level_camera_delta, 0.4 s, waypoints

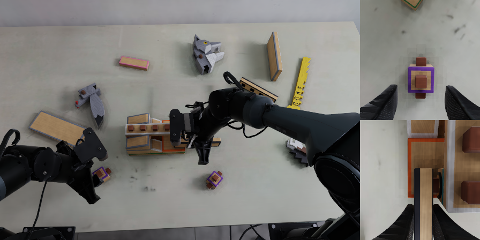R 45 662 258, -28 96 -1, -4 0 100, 17. L -203 651 166, 20 97 16, 59 1 -81, 50. Camera 717, 2 90 44, 100 -2 0

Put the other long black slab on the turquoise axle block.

R518451511501503501510 L500500500500500500501
